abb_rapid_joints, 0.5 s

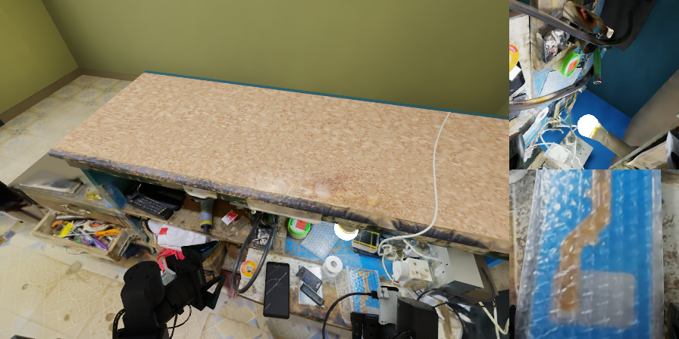R joints -26 35 14 -38 -3 -4, 165 -301 23, 49 -18 -86, -36 -93 -1, 96. L joints -11 81 43 9 40 -97, 359 52 165, 53 -76 -38, 57 -1 82, 92. Camera 128 22 733, 65 -18 -74, -27 -96 0
T_ROB_R: MoveAbsJ [-26.3,35.1,14.0,-37.9,-3.2,-4.4], vmax, fine, tool0;
T_ROB_R: g_MoveTo 96.1;
T_ROB_L: MoveAbsJ [-10.7,81.4,42.7,9.5,40.2,-97.5], vmax, fine, tool0;
T_ROB_L: g_MoveTo 92.0;

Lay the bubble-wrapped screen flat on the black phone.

T_ROB_R: MoveAbsJ [-25.7,33.4,17.3,-37.4,-3.2,-4.3], vmax, fine, tool0;
T_ROB_R: g_MoveTo 89.8;
T_ROB_L: g_MoveTo 92.3;
